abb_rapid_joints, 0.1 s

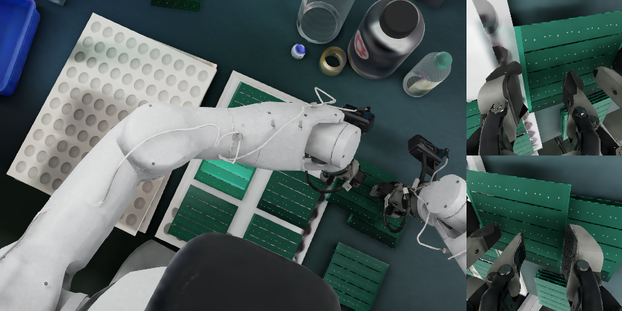R joints 11 -40 -40 -90 46 17 37, 400 -222 49, 3 36 -93, -7 -93 -36, 38. L joints 8 -98 19 -52 -51 34 -36, 405 -141 46, -2 -36 -93, -7 -93 36, 39. Camera 181 18 1255, 14 6 -99, 41 -91 0
T_ROB_R: MoveAbsJ [10.6,-39.7,-40.1,-89.8,46.0,17.4,36.9], vmax, fine, tool0;
T_ROB_R: g_MoveTo 37.5;
T_ROB_L: MoveAbsJ [8.0,-97.7,19.2,-52.1,-50.5,33.7,-35.6], vmax, fine, tool0;
T_ROB_L: g_MoveTo 38.7;

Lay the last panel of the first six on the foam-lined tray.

T_ROB_R: MoveAbsJ [9.1,-45.6,-38.0,-86.6,48.3,18.4,36.9], vmax, fine, tool0;
T_ROB_R: g_MoveTo 37.0;
T_ROB_L: MoveAbsJ [7.6,-92.2,17.7,-56.2,-48.2,32.7,-36.6], vmax, fine, tool0;
T_ROB_L: g_MoveTo 36.9;
